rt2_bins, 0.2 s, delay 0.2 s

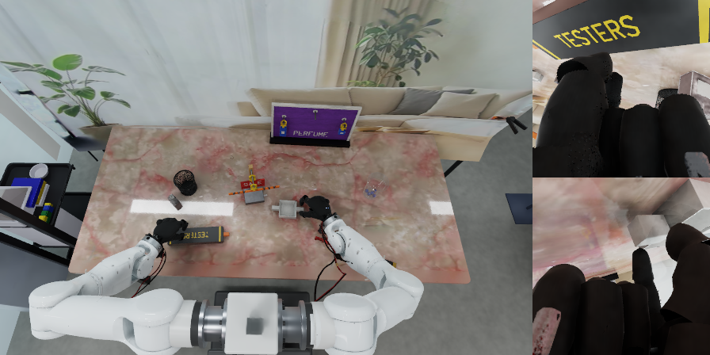R 469 -169 39, 6 88 -47, -100 8 2, 22, tips 2 -138 189, 11 -161 183, -26 -133 97, -14 -131 88, 7 -125 77. L 349 298 74, 4 -53 -85, 100 7 1, 7, tips -32 141 188, -29 142 179, -41 124 94, -31 125 85, -12 122 85. Camera -35 -34 1326, 45 1 -89, 2 -100 0

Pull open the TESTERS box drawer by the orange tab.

0 105 143 134 126 130 131 185 128 128 128 128 128 128 128 128 128 128 128 128 128 128 128 128 128 128 128 128 128 236 128 128 128 128 128 128 128 128 128 128 128 128 128 128 128
